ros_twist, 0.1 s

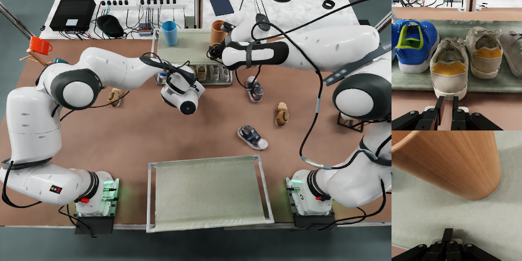R 644 -65 205, 36 43 -83, 7 -89 -44, 0. L 571 58 38, 76 -1 -64, -1 -100 0, 16. Camera -50 18 932, 35 1 -94, -1 -100 -1

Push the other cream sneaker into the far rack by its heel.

right_twist: {linear: {x: 0.000, y: 0.000, z: 0.000}, angular: {x: 0.00, y: 0.00, z: 0.00}}
right_gripper: {position: 0.000}
left_twist: {linear: {x: 0.000, y: 0.000, z: 0.000}, angular: {x: 0.00, y: 0.00, z: 0.00}}
left_gripper: {position: 0.016}
